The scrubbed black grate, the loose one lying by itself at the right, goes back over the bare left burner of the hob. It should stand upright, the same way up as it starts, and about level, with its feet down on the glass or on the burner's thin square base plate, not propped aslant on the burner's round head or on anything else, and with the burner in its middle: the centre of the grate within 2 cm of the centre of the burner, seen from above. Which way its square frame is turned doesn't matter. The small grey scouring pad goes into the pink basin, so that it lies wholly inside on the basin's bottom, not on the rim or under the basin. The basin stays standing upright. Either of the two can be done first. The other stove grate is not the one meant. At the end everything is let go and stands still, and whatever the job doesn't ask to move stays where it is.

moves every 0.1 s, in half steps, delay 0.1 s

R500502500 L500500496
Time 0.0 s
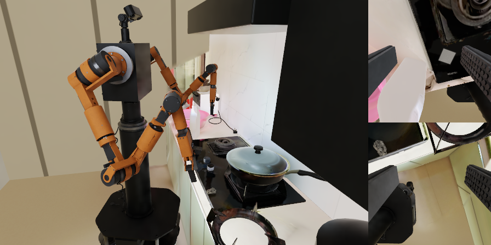C521 R510630437525597500488503401073e447612425 L550628634499600500490500401073e498600645

R504500500502504498500 L500502486500504498500
R508506497505510493496 L499504468497510494500
R510512495507514491495 L499504452495512492500
R509520493511524489489 L498506430495518489500
R513526491515530486492 L496508412492524485500
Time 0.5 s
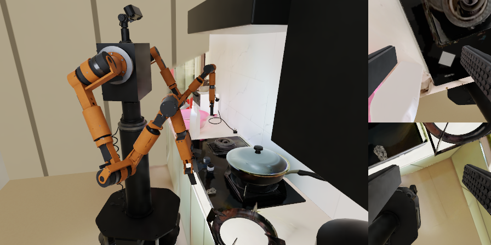C521 R511632436529596502480508402068e442614427 L550628628504600498484499401073e496602643

R515532488516534484487e428524524 L495510400492528483500
R517534488518538482492e421522531 L495510394492528481500
R517536486518538480486 L494508390490528481500
R517536486518538480492 L494508390490530481500
R515536486518540482486 L494510390492530481500
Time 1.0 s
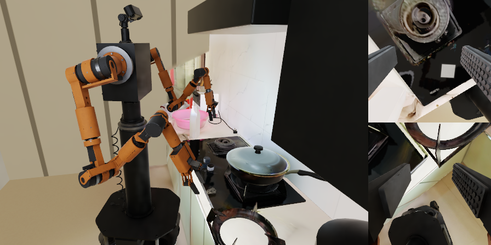C521 R516641433545589504453528417046e424620436 L550630602520597488460497409073e489608636

R515536486520540482491 L492510390492528481500
R515534488520538480486 L488510391490528481500
R511534489518538480493 L486512389488528481500
R505528491518540482491 L480518386486528483500
R499524492520540482500e448492574 L471522382484528484500
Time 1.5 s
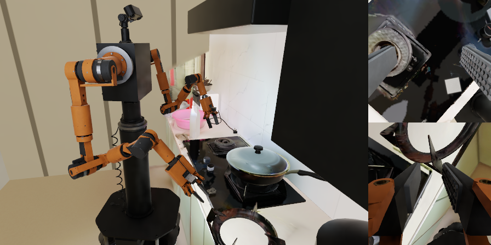C521 R520650430563578499433553448025e405621457 L548633572534589470435499424073e479614633

R493518495518538482500e446486576 L463524379480526486500
R488512497518538482500 L459528378478524486500
R482508500518540482500 L455530378478524486500
R478506500518540482500 L452530376479526488500e456516507
R478504500518540482500e449468570 L452530376479526488500e464512504
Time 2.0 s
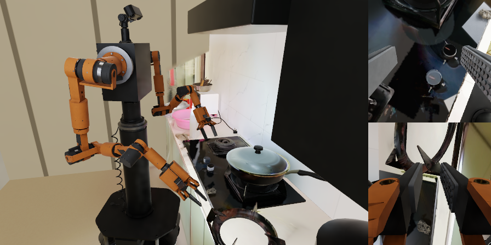C521 R517653429573567487431571484022e393616479 L539639541536577447420497441073e466619632

R478504500520540480500e450466558 L453530378478526486500
R480506500516534482500 L453530378478524486500
R482506500516534484500 L453530378479524488500
R492508497513528487500e483482528 L459534384481522490500
R501510494509520491500e486494502 L468536391483518492500
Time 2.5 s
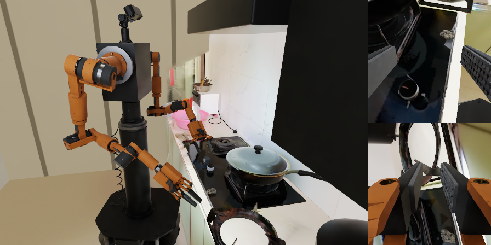C521 R513654429576559474443581515022e385609493 L530647513532562428409499459073e460621631

R509512489504510496500 L482540405489514493500
R515514490502506498500 L491544418492510497500
R515510492 L499536438494504499500e501494458
R515506492e496514466 L501530456e498494462
R509504493e488514459 L499518472
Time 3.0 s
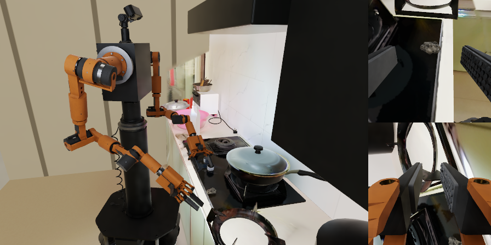C521 R515658428576558470446581522022e385609493 L528658493528555421406500467073e460620623

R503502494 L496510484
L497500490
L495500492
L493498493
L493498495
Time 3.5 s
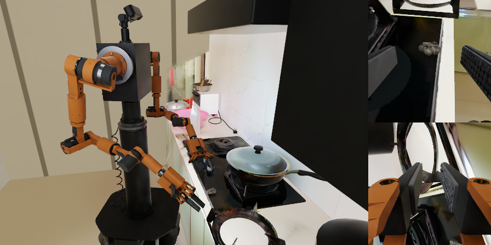C521 R516658427576558470446582522022e384611488 L528660491528555421406500467073e460620620

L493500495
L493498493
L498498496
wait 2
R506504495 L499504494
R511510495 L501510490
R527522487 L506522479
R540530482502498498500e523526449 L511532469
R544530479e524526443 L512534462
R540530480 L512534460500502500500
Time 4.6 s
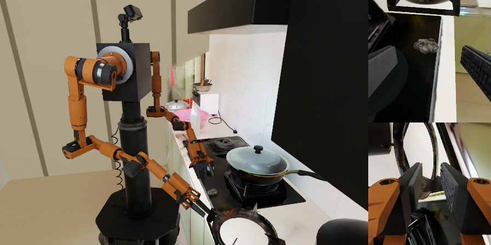C521 R523664423576558470447582522022e389615482 L529667484527555421405500467073e463618615

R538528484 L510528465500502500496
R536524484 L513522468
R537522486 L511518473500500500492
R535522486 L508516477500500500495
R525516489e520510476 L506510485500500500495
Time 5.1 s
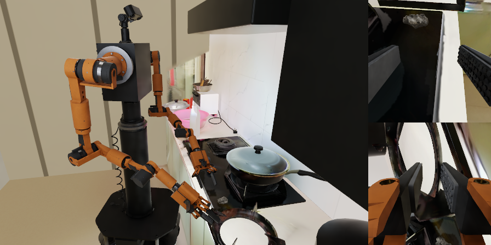C521 R533671420576558471447582523022e397618476 L531674477526555421405500468065e467614607

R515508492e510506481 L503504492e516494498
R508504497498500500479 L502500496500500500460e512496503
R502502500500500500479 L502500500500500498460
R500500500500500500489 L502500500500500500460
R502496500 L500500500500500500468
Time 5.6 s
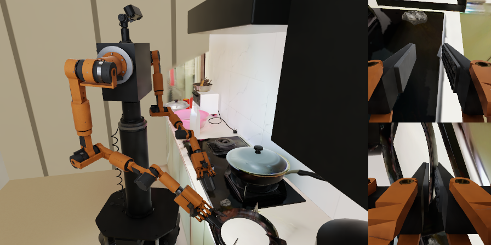C521 R534674419576559471445581520006e399619473 L532674475527554421405500468014e469613606

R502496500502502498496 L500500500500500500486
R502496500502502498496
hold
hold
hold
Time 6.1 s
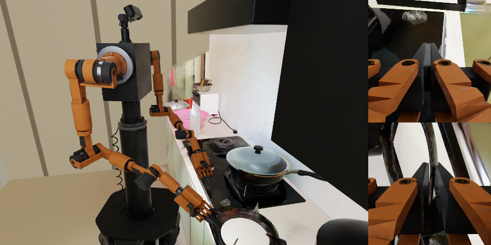C521 R534674419576558470446581521006e399619473 L532674475527555421405500468000e469613606

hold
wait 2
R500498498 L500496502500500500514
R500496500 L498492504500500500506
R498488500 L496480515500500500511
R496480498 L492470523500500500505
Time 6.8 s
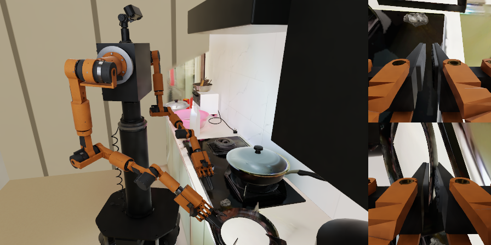C521 R534673419576559471446581523006e398619473 L532671477527554420405500468007e468614609

R494470499496498498495 L490458539502498500521
R492462499494496497495 L487448552504498502518
R484460500496492496495 L490446574509494505525
R476458501496490498495 L494446589515490508516
R462462504496482496495 L497452605521484510520
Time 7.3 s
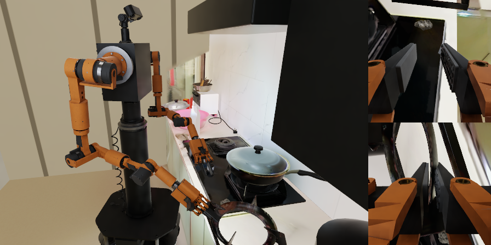C521 R530664419578556473447583521006e390617467 L530657493529560426407499463039e464618618

R452466507496474496495e411482399 L502452614523480512513
R441474508496468498495 L503456622526480513517
R433476511496464496495 L505456624528480515511
R426480520496460496495 L505456624528478515515
R422484527498460496494 L505454624528478515510
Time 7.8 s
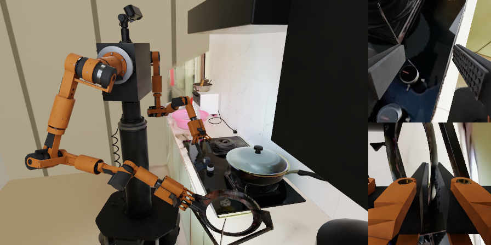C521 R515657424585553496448585505007e370605435 L530646525531580449416498446061e465618621

R420486543498460498494 L501458625524478518511e546484501
R418486557496460498494 L501458623522476518507e551482507
R420486579496460498494 L499464625520476520505
R423488591498462498494 L497464625518476520500
R439488607498462496494 L495466623516476520500
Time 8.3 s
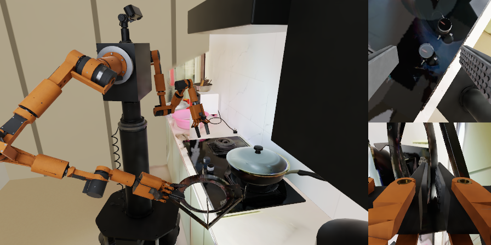C521 R493653443582551527451586487008e363578394 L530636559524593473431497428071e473614617

R454486614498462496494 L495468621515474523500e509482453
R477484623497462494494 L495468623515474523500e478474388
R492484628497464494493 L489468618515472525500e503466415
R510484630499468494493 L487468618515470525500e552470496
R523484634501472494493 L497466623514474521500
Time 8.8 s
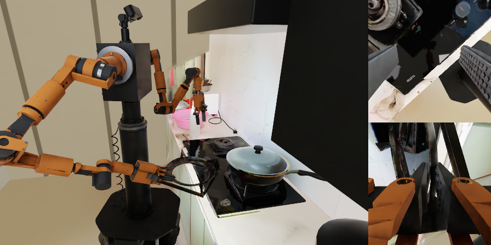C521 R487650471572549549458587474008e374577385 L528628588509599489448496414071e476608605

R534484631501476494493 L497470617514476521500
R544484630500480496493 L496470609514476521500
R556484627500484496493e526618628 L498476589512482515500
R562482624500488496493e539612637 L499482568509486511500e530482513
R569482619502494498493 L498488540505492508500e516486498
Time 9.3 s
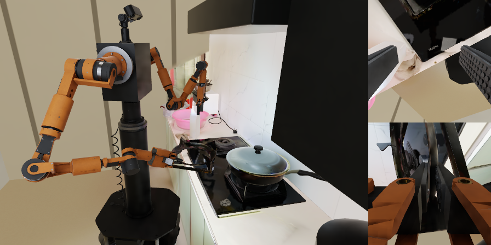C521 R498648508562547563466588468008e385605410 L526621617492600502468500405071e490602613

R577482616500494498493 L500492518502494504500
R585480612 L501498506
R588478607498498496493
R592478607498500498493e584538642
R590478609e586524640
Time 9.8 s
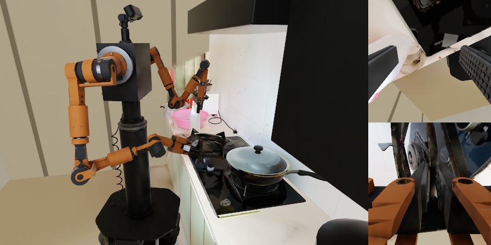C521 R520645536560548564466587466008e405621442 L526620619490599503470500405071e492601613

R586480607498502498493
R582482604
R573488599498502498493
R567492595
R558496590500502498493
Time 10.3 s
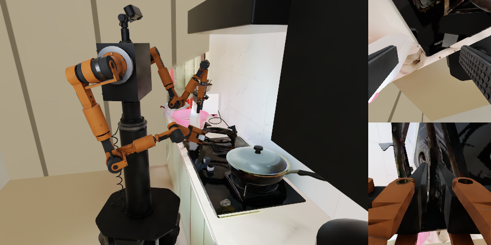C521 R540643562561550561464587466008e423622471 L526620619490599503470500405071e492601613

R552500587500504498493
R543502578500504498493
R538502570500504496493
R530502553e537484526
R520500540e537490510
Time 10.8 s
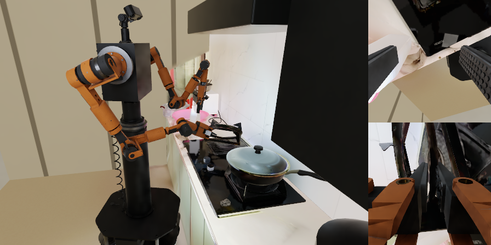C521 R550645579564549559462587468008e433617487 L526620619490599503470500405071e492601613

R515496523
R509496511498500498493
R505496506
Re511502489
Re511502487
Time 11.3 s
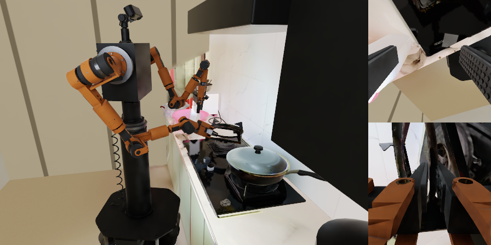C521 R552646584564550558462587468008e437616488 L526620619490599503470500405071e492601613

hold
hold
R502496500
hold
hold
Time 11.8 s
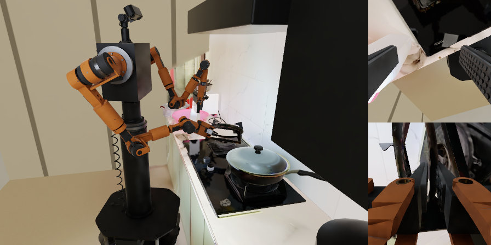C521 R552646584565549558463587467008e438616487 L526620619490599503470500405071e492601613

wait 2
R500506498
R498514498
R498532496498502502493
R495544494496502504493
R493552495e515506474
R496554496e519506470
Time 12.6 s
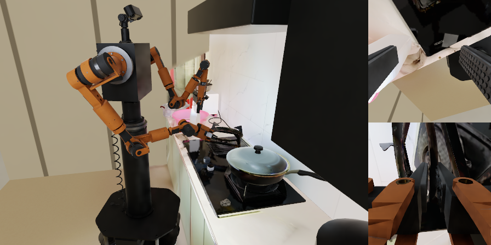C521 R551654583564551557461586467008e438617486 L526620619490599503470500405071e492601613

R499556494
R500556496
R500548498
R500540498
R500532500
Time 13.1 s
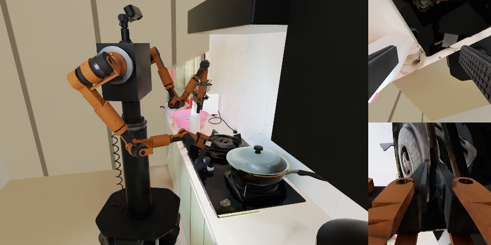C521 R551667582564551557461586467008e441617481 L526620619490599503470500405071e492601613

R500526500
R498520498
R498514498e513500491
R500508500e511500491
R500504498
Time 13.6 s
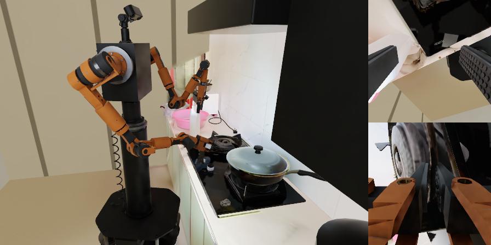C521 R552670582565550557463586466008e443617480 L526620619490599503470500405071e492601613

R498506498
R498506498
R498504498
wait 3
R500502500498500502506
hold
R500498500500500500514
R502498500500500500505
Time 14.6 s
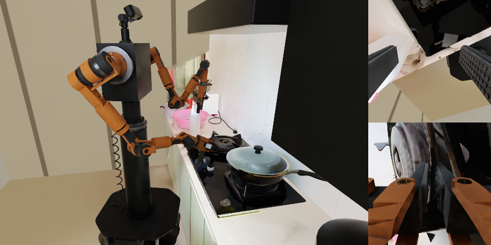C521 R552670582565551557462586466009e443617480 L526620619490599503470500405071e492601613

R502496502498498498509
hold
R491492493
R482486484
R473480475
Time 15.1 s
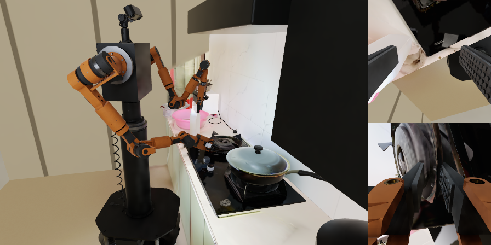C521 R550667581565550557462586467018e441618478 L526620619490599503470500405071e492601613

R467478469e470516467
R464470464498500500507e468516461
R463464458496500498507
R462456450498500500518
R462450444498498500514
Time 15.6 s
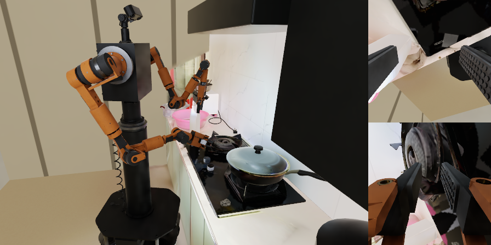C521 R542658573565550557462587468026e433621470 L526620619490599503470500405071e492601613

R468458425488494497520
R472468410477490496512
R482482387467484495515
R488492371459480494509
R491496362457478493514
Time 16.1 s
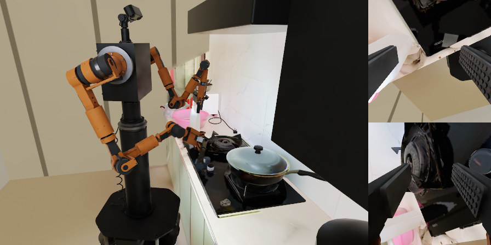C521 R534649547560560553470578446053e432622450 L526620619490599503470500405071e492601613

R491494364457478493509e528482408
R493494362455478493513e525478415
R491492364457478493509
R495496364457480493510
R497500365459480494506
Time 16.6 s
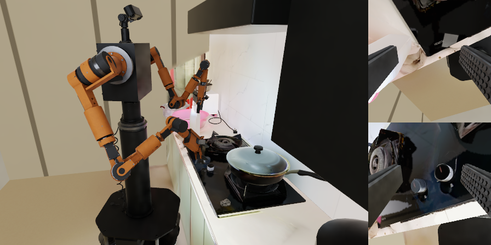C521 R531647512555574539489553416069e439616426 L526620619490599503470500405071e492601613

R504506367461480494500
R507510364463482494500e492468426
R508510366463482494500e483468431
R506512369465484494500
R508512370465484494500
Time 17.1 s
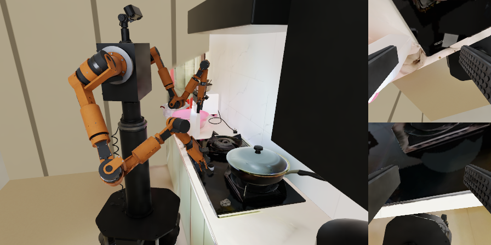C521 R532649482554581524506525403071e439608407 L526620619490599503470500405071e492601613

R508514372465484496500
R515524396474488497500
R521532417479490496500e477486476
R516526448486494498500e485498492
R509518471492498501500
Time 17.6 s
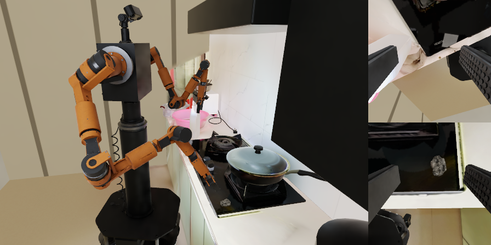C521 R536656455555583511518501402071e434600394 L526620619490599503470500405071e492601613

R504506485
R501500494
hold
hold
R504506498
R508512499
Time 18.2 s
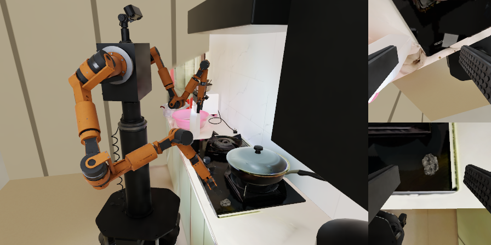C521 R536657453554583510519500402071e434600394 L526620619490599503470500405071e492601613

R516528502500496500500
R527542505
R529548507500496500500
R529550509
R527544505
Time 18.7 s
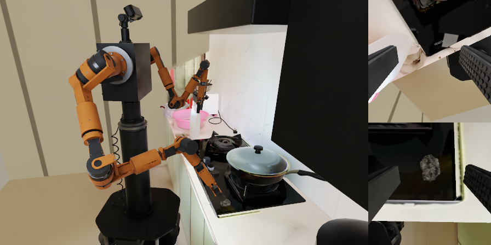C521 R542666454554583512521500402071e436602397 L526620619490599503470500405071e492601613

R523536506500498500500
R519530506500498500493
R515526504500498500493
R508516503500498500493
R506510501
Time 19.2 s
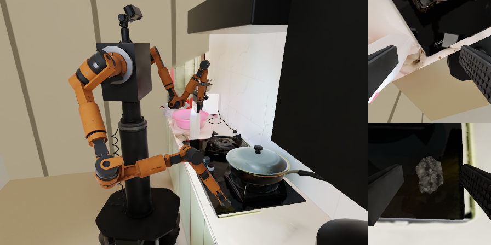C521 R547675455554583513523500403063e438604400 L526620619490599503470500405071e492601613

R504504500498500500460
R500500500498500500460
R500500500500500500460
R500500500500500500468
R500500500500500500478
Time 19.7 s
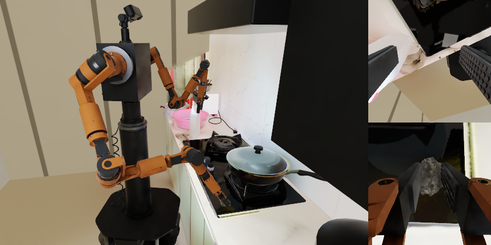C521 R548676455554583512523500403023e439604401 L526620619490599503470500405071e492601613

R500500498500500500479
R500500500500500500479
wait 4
R498496504 L500500498
R497492508 L501502494498502498500
R494482523 L504506477495506494500
R492476533 L506508463495508492500
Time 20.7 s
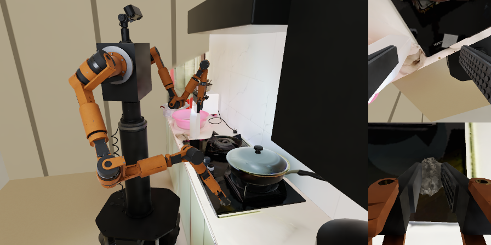C521 R547674458554583512523500403023e439605403 L527620618492600502469499405071e491601611

R486482554 L510512443493512489500
R481490568 L514516428490516485500
R478496579 L515520418488520483500
R477500581 L517522412488522481500e463524496
R478504575 L516522408486522481500e465526508
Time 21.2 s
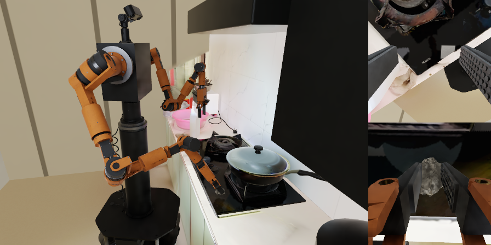C521 R543671473554583512522500403022e441609409 L530624601504600494456497410071e484604606

R481508564 L514522408488522481500
R487514548 L514522408488520481500
R492520533 L514522410486520481500e477526531
R494516521 L514522410488522481500e487526548
R495510513e492510515 L515522412490524481500
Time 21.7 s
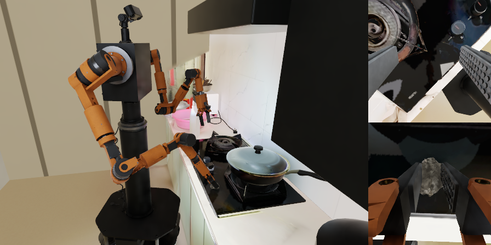C521 R539674486554583512523500403022e442613418 L535629577520596480439496421071e475611609

R498506504500500500505 L512522410486522481500
L510524408484520482500e491518547
R500500500500500500521 L502526407482520482500e493520563
R500498500500500500520 L496530410482522482500
R492482497500500500528 L488532407478520484500
